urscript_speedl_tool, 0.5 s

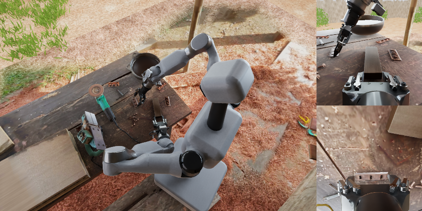R -162 1220 759, -50 85 -19, 35 0 -93, 83. L 7 1216 637, -14 40 90, 99 0 15, 46. Camera 1228, 0 86 51, 100 -1 0

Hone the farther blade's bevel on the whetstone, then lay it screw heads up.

speedl(in_tool([-0.005, 0.014, -0.036, 0.01, -0.05, 0.01]), a=5) # right
rq_move(78) # right
speedl(in_tool([0.000, 0.000, 0.000, 0.00, 0.00, 0.00]), a=5) # left
rq_move(254) # left
